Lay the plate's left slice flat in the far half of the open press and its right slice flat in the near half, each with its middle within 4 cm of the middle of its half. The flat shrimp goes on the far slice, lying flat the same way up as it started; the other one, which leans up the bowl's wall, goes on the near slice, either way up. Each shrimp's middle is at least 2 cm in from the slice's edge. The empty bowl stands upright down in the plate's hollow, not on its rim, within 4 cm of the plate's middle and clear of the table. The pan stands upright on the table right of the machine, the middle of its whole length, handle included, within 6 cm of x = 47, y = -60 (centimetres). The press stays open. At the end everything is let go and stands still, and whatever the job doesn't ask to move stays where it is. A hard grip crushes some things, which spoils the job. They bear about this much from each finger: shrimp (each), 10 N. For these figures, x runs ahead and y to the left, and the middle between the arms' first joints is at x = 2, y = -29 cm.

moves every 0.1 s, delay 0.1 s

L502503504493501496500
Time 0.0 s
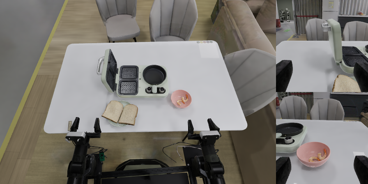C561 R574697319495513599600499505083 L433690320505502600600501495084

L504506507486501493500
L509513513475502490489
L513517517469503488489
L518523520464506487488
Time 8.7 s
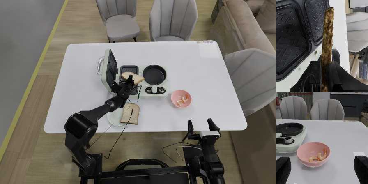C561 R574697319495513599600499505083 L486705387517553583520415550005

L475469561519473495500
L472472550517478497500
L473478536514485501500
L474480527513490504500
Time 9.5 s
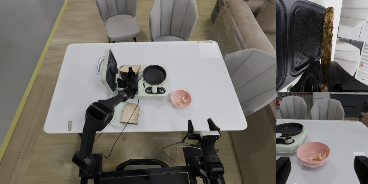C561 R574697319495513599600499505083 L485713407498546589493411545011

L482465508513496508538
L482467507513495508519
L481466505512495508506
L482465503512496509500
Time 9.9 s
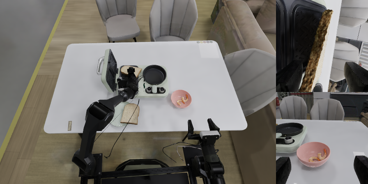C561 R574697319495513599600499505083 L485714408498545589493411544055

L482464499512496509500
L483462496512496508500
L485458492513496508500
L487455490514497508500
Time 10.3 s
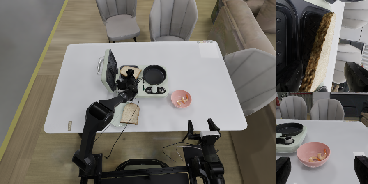C561 R574697319495513599600499505083 L483716405496546589493411546055

L488455490514497508500
L488455491514497507500
L487455497514497507500
L486457502514496507500
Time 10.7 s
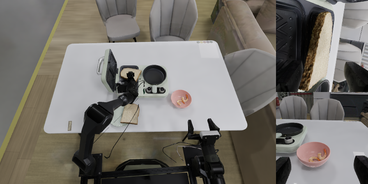C561 R574697319495513599600499505083 L484715400496546589493411546056

L485458505513496508500
L485459506513497508500
L485460506513497508500
L485460506513497508500
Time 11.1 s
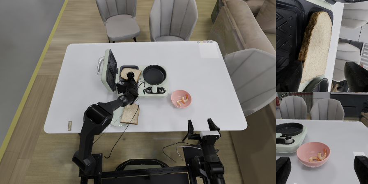C561 R574697319495513599600499505083 L484714399496545589493411545056

L486466506512497507500
L489476505509497506500
L491486503505497505500
L494494502503498503500
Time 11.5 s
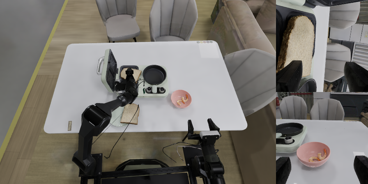C561 R574697319495513599600499505083 L482706400493537593497407537056

L497497501
L498498501
hold
hold
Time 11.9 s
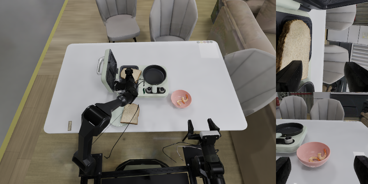C561 R574697319495513599600499505083 L481705401492535593499406535056

hold
R491497506501495495500 L498497482498502504500
R482494512503489490500 L497494464495504508500
R470493517505483482493 L490490445493508516500
R462493519507480477493 L486489433492510520500
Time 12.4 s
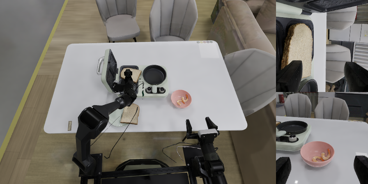C561 R570697321489515598599494512082 L479702394492537593505407537056

R454494516510476474492 L474490431492513525500
R447494513513473473495 L466492433492514528500
R446496509513472472494 L456494439493517531494
R448499507513472473495 L452497444494519533494
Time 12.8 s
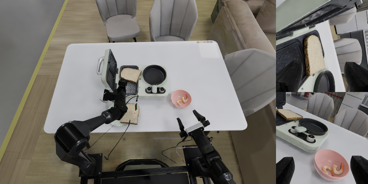C561 R556697326466516593586465537072 L468694371495539592534414538054

R450501506514472474493 L447501451495521536494
R451501506514472476495 L442504457495521538500
R452502507515471477493 L441506461496521540500
R455503508516471478495 L443507463496521542500
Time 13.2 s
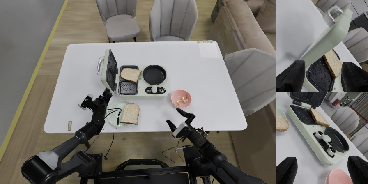C561 R540701328443522579554437556064 L446688354498537593569433528048

R457506508516471480493 L450509463495518541495
R459508509516471480495 L457511462493516539495
R462510511517470481493 L470514465491513533500
R464512512517470482495 L481515468490511527500
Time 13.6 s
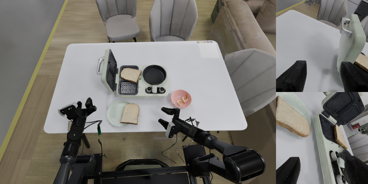C561 R525707331425531559513420559056 L425684340493532594595473516044

R466513512517469483493 L492515477491509518500
R468514513516469483494 L499514484492508510500
R470515513516470484489 L504511495495507500500
R472516513515472484492 L508508502498506493500
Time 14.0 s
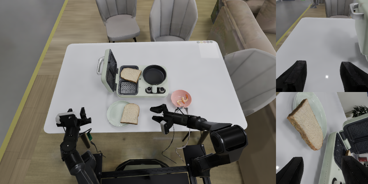C561 R514715336415541533476414544046 L418686330486535592599507512044

R475514513514477485500 L509505507500505489500
R478511514514481486500 L508504509501504487500
R482506514512487488500 L507503510501503486500
R485502515511491490500 L507503510501503486500
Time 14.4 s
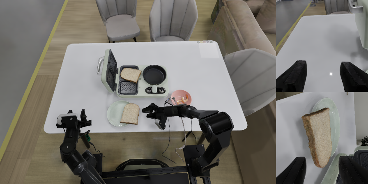C561 R505723339415552512451415522041 L419687329487537592599512509044

R492496512508497494500 L505502509501502487500
R498491510506501498500 L504500507502501489500
R501488509504503500500 L503498505502501492500
R501487510504504500500 L502497503502500496500
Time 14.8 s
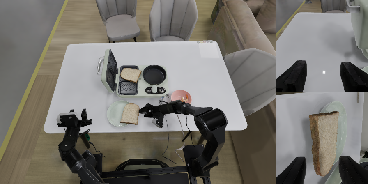C561 R501726340418557506444418513041 L420688330492539592600503508044

R501486510504504500500 L501498502
R501485509504505501500 L499498501
R501486508504504501500 L498498500
R501490506503503501500 L498499500
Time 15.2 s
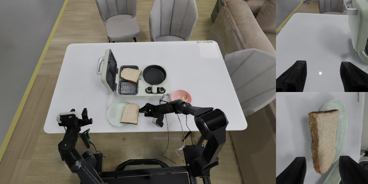C561 R502725341418557508444418513041 L421688331494538592600501506044

R501495504 L498499500
R500498502 L498499500
hold
hold
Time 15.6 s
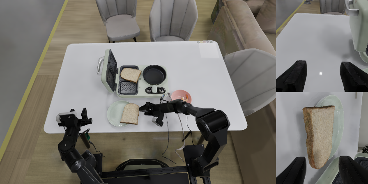C561 R502723342418556511445418512041 L420688331493538592600500508044

hold
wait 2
R498511499
R495522498500499499500
R492530498
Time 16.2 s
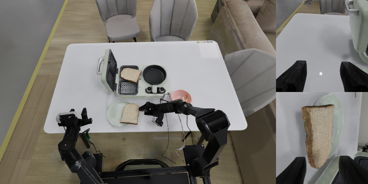C561 R501724342418556512445417512041 L420687331493538592600500508044

R490533497
R488524499
R486514500
R484507501
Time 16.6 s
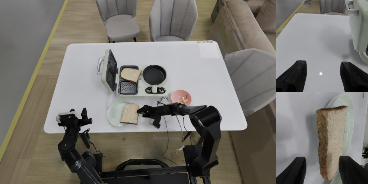C561 R498733342419557511444418513041 L420687331493538592600500508044

R483502502
R483500503
R483500503
R488500502
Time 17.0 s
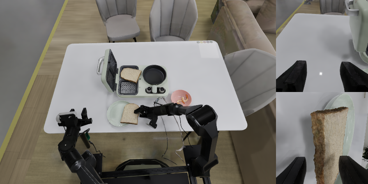C561 R494734342419558511444418512041 L420687331493538592600500508044

R492500501
R496499501500499501494
R497498501500499502494
R497497500500499503488
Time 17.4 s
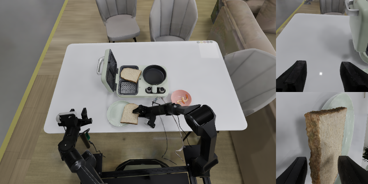C561 R492734343419558511444418512037 L420687331493538592600500508044

R497496500500499504488
R496495498500499504488
R496495497500498505488
R497495496499498505488
